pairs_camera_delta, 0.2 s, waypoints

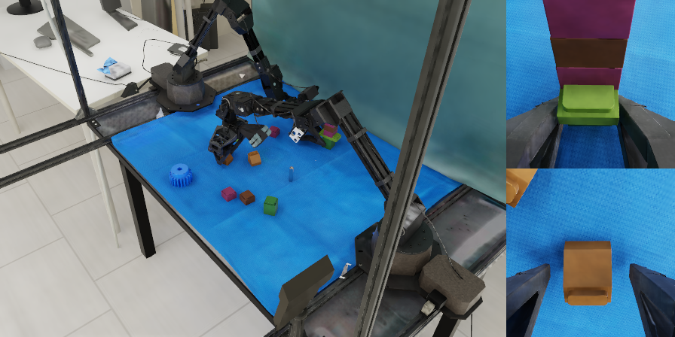R -83 -36 1403, -11 72 69, -50 56 -66, 56. L 232 -91 1469, 74 66 -14, -59 52 -62, 31. Camera 891, 0 -77 -64

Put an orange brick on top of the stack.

R: position x=+0 y=-1 z=+0 rotation rx=+0.1 ry=-0.2 rz=+0.3 grip=-39 | L: rotation rx=+0.0 ry=-0.1 rz=+0.0 grip=-15
